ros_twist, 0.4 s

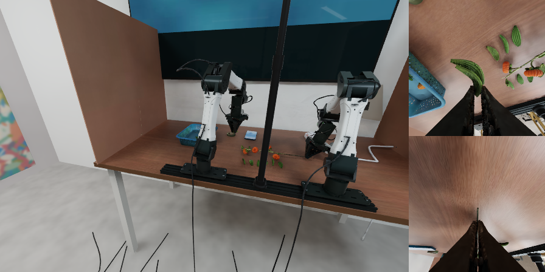R 302 -245 21, -4 31 -95, -99 -12 0, 1. L 317 154 123, -1 1 -100, -50 -87 0, 13. Camera -597 77 459, 89 25 -38, 27 -96 0

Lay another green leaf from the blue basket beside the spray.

right_twist: {linear: {x: 0.000, y: 0.000, z: 0.000}, angular: {x: 0.00, y: 0.00, z: 0.00}}
right_gripper: {position: 0.000}
left_twist: {linear: {x: -0.002, y: -0.260, z: -0.024}, angular: {x: -0.01, y: -0.03, z: -0.23}}
left_gripper: {position: 0.010}
